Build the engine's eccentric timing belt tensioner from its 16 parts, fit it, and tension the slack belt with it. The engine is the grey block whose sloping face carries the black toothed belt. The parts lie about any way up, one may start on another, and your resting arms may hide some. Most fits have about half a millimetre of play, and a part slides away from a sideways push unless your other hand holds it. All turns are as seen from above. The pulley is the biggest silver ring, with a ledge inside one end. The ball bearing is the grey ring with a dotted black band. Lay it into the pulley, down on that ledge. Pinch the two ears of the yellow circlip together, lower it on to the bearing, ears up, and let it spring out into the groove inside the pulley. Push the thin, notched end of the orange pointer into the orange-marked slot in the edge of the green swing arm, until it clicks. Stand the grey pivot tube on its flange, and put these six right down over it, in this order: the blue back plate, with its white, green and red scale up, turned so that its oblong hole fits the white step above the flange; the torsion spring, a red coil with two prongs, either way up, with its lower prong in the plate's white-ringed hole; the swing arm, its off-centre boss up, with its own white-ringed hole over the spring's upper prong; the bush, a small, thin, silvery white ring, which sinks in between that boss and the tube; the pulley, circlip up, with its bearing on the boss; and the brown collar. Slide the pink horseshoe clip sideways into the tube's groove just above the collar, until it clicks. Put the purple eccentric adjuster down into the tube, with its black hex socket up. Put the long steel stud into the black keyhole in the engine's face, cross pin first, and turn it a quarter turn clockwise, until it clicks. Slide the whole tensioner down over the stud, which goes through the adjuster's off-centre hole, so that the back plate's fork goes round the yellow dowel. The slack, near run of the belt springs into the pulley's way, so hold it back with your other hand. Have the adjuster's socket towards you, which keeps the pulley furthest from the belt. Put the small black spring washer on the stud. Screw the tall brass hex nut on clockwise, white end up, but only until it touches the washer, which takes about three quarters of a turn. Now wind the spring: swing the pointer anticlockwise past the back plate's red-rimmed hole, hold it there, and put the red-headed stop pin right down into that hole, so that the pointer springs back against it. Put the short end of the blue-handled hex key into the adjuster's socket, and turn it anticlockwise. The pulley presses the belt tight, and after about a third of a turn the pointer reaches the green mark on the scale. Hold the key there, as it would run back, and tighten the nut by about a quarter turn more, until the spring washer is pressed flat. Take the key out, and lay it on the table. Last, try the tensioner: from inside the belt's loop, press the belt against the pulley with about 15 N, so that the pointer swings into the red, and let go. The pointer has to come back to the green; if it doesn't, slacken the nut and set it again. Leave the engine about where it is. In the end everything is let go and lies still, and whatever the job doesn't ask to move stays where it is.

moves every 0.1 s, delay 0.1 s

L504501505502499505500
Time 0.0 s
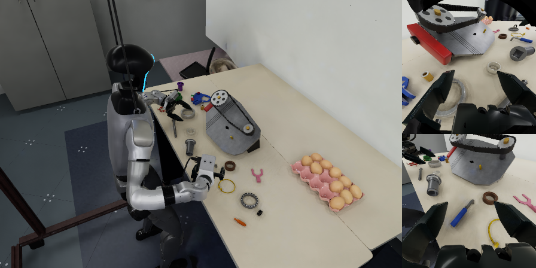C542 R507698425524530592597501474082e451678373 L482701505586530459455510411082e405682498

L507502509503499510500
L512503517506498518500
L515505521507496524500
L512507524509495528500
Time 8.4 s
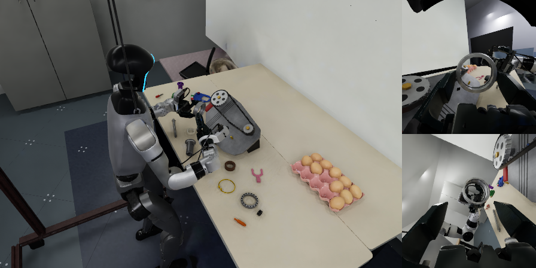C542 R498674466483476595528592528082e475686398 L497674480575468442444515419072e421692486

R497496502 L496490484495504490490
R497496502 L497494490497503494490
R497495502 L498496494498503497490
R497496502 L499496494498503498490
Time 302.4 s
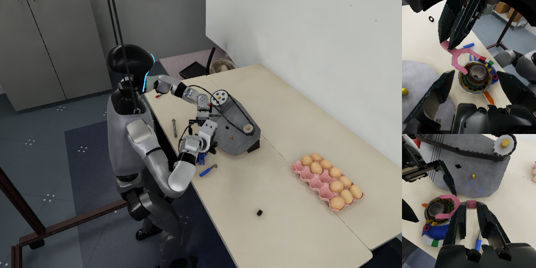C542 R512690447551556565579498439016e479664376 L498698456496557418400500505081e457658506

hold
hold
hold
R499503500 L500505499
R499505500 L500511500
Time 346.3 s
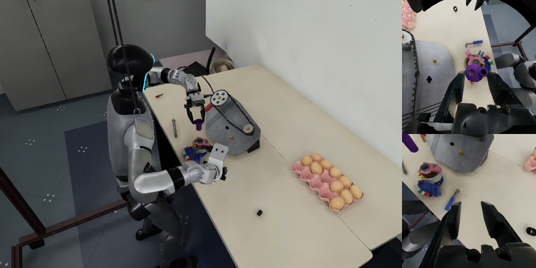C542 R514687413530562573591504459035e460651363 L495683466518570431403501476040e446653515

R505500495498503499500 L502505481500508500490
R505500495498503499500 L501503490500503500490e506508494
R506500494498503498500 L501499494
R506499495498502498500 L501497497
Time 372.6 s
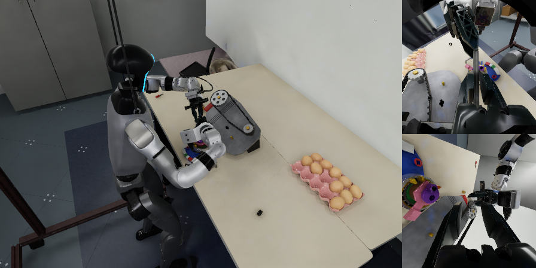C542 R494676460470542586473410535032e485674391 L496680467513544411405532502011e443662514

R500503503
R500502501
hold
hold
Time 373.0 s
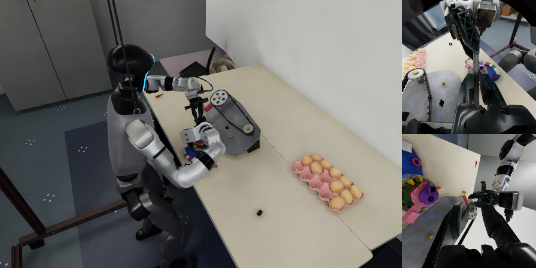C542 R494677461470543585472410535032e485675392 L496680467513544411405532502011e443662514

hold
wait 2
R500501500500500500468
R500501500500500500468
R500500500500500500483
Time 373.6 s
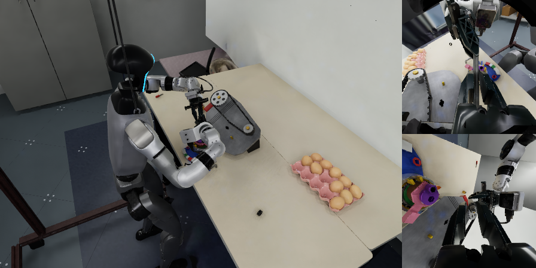C542 R494677461470543585472411535011e485675392 L496680467513544411405532502011e443662514

R500500500500500500489
R500500500500500500489
R500500500500500500489
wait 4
L500500500500500500514
L500500500500500500512
L500500500500500500509
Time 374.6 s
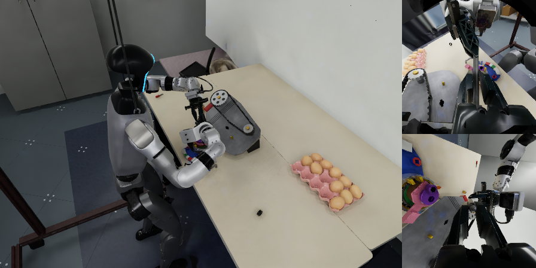C542 R494677461470543585472411535011e485675392 L496680467513544411405532502018e443662514

hold
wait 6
L499496509
L498492517
L496489527500494500478
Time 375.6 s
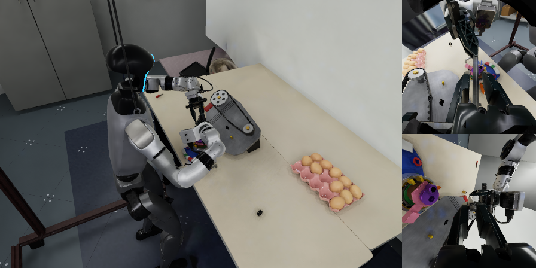C542 R494677461470543585472411535011e485675392 L495680469512544411405532503022e442661514

L496489532501489499478
R501500500498505503490 L494493531503480499491
R503499500495511506490 L495496527504474498500
R505498499491519511490 L494498525506471498500
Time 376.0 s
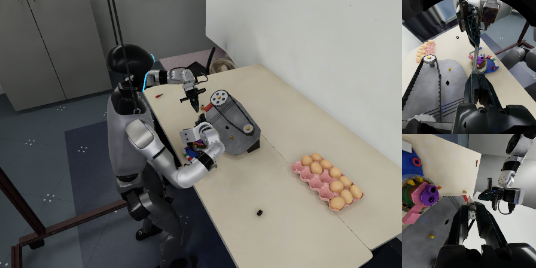C542 R494677461472544586475411537011e484675391 L494678481529547416406532486000e434657518

R507496499490524514490 L496496524506471497500
R508496500489527516490 L496496525506470497500
R511495500488528516490 L496497525505470497500
R516496501487528517490 L496498526505470497500
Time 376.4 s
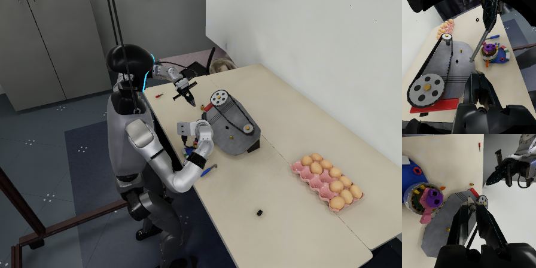C542 R496677461488551585502414552011e482675388 L492678491558553438418537455000e419647519

R519497502487529517490 L497499526505469497500
R525499504487529518490 L497503525505471497500
R530501505487530518490 L496506523504473497500
R535502505486530517490 L496508520503479498500
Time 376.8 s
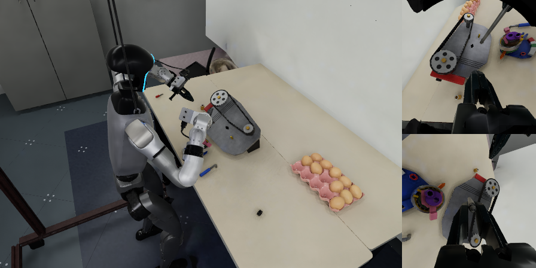C542 R502674463503563578536427558011e487672392 L490678501577554467441544432000e413635516

R538503505486530517490 L495509517503483500500
R535504504488527515490 L497507510502490501500
R530504503489523513490e515472519 L496507506501495502500
R521506504493516508490e510477512 L497506504
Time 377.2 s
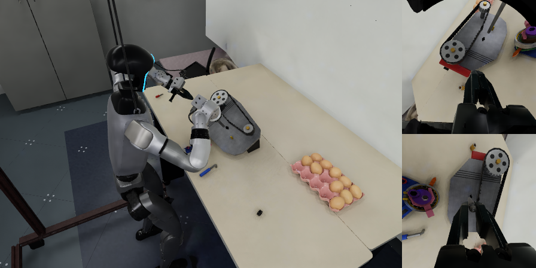C542 R512674467512575565566445551011e494665402 L489679506583553482454547425000e412631515

R513508506495510505490 L497505504
R506507505498505502490 L497505504
R505500502 L497505503
R505496500 L497505503
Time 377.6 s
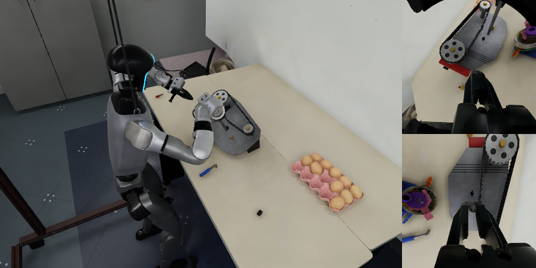C542 R515677469513580559575454547011e496660405 L489679506583553482454546424000e412631515

R505495500 L498504503
R504495500 L498504504
R504495500 L498504504
R505495500 L498504503
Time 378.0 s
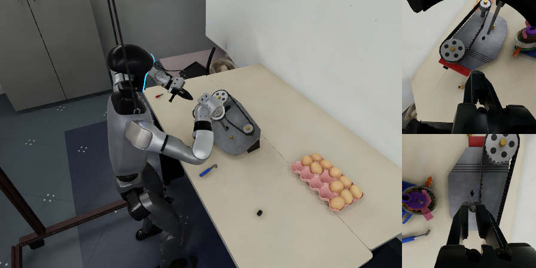C542 R515677469513580559575454547011e496660406 L489679506583553483454546424000e412631515

R504495500 L498504502
R504495500 L498503503
R505495500 L498503503
R505495500 L498503503
R505495500 L498504503
R505495500 L498504503
R505495500 L498504503
R504495500 L498503503
R503496500 L498503503
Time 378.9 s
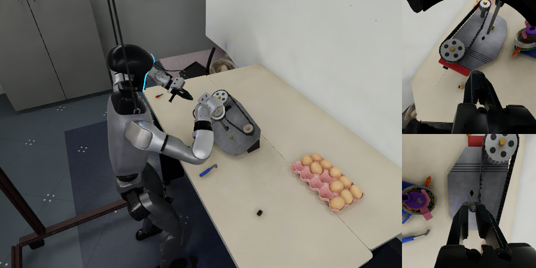C542 R516677469514580559575453547011e496660406 L489679506583553483454546424000e412631515

R502497500 L498503503
R501498500 L498504503
R501498500 L498504503
R501498500 L499503502
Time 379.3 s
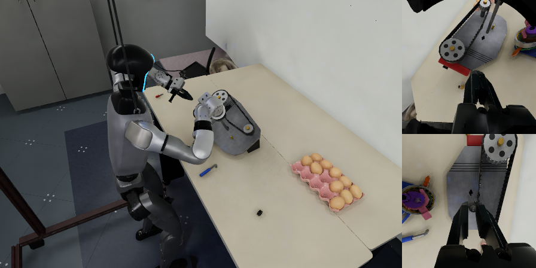C542 R516676469514580559575452546011e497660406 L489679506583553483454546424000e412631515

R501498500 L499502502
R501498500 L499502502
R501498500 L499502502
L499502502
L499502502
L499502502
L499502502
L499502502
L500501501
hold
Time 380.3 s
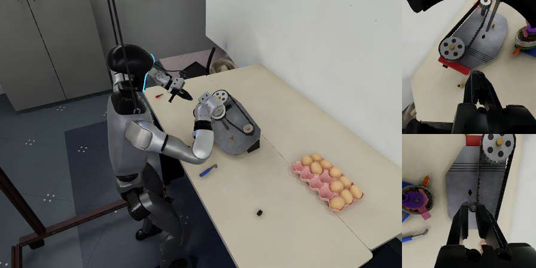C542 R517676469515579559575452546011e497660406 L489680506582554483454546424000e412631515

hold
hold
hold
R499500505
R498500509
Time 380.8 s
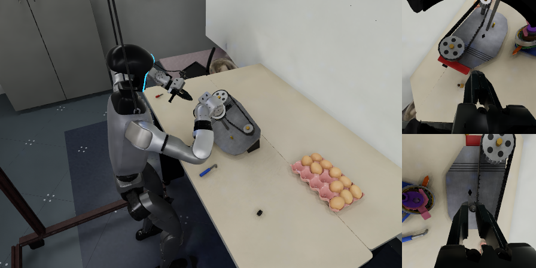C542 R517676469515579559575452546011e497660406 L488680506582555483454545424000e412631515

R497502512
R498503512498500500490
R499503511e502492507
R500504508e502492505
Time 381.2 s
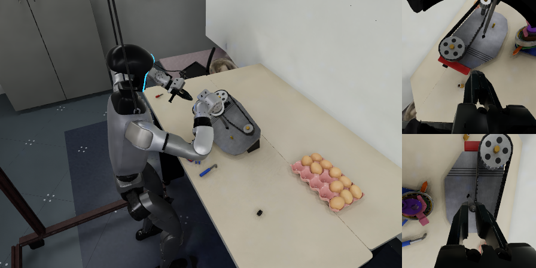C542 R516675473516579559574451546011e497659409 L489680506582554483454546424000e412631515

R498507504
R499508502
R499505502
R499504501
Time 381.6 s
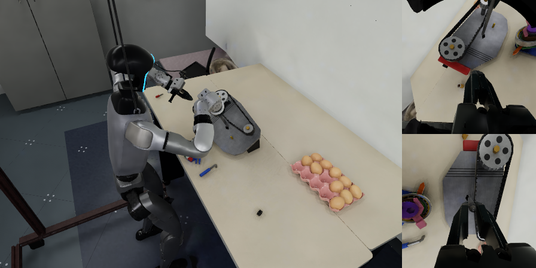C542 R516676475516580558574451546011e498657410 L489680506582554483454546424000e412631515

R498503501
R498503500
R498503500
R498503500
R499503500
R498503500
R498503500
R499503500
R498503500
R498503500
R499503500
R499503500
R498503500
R498503500
R498503500
R497504500
R496505499
R496506498500499502490
R496507498
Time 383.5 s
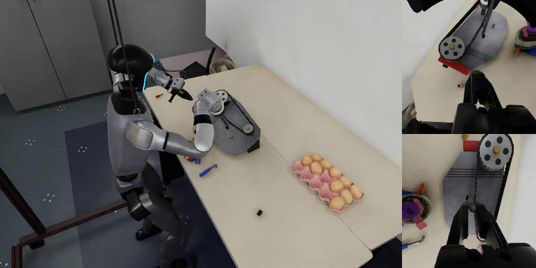C542 R516676475516580558574451546011e497657410 L489680506582554483454546424000e412631515

R498506499
R499504500
R499504500
R499504500
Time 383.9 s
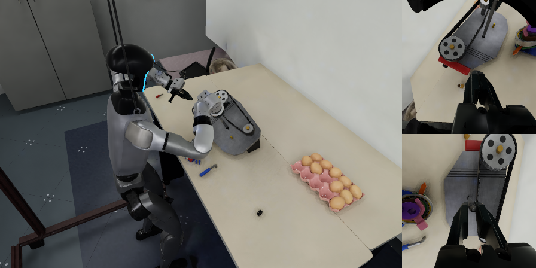C542 R515677474515580558574452547011e497658410 L489680506582554483454546424000e412631515

R499503500
R499503500
R499503500
R499503500
R499503500
R498503500
R498503500
R498503500
R499503500
R499503500
R498502500
R499502500
R499502500
R499502500
R499502500
R499502500
hold
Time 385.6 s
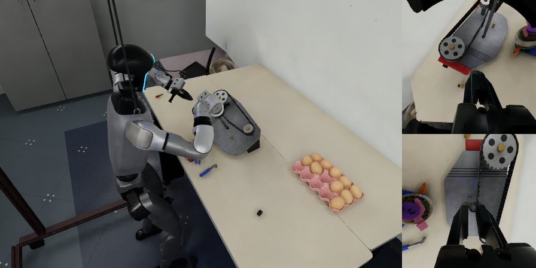C542 R515678474515580558575452547011e497658410 L489680506582554483454546424000e412631515

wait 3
R501499500
hold
R501499500
hold
hold
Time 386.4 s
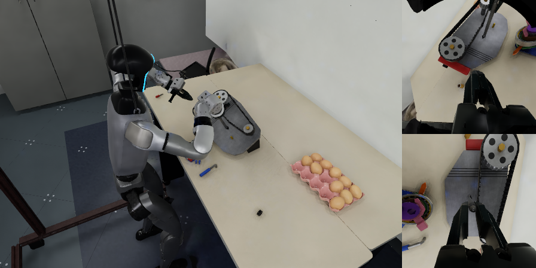C542 R516678474514580558575453547011e497658410 L489680506582554483454546424000e412631515

R501500501
R502501501
R502501501
R501502501
R501503501
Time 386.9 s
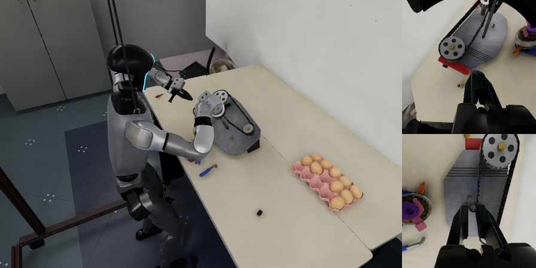C542 R516679474514580558575453547011e497659410 L489680506582554483454546424000e412631515

R501504501
R501504501
R501504501
R501503501
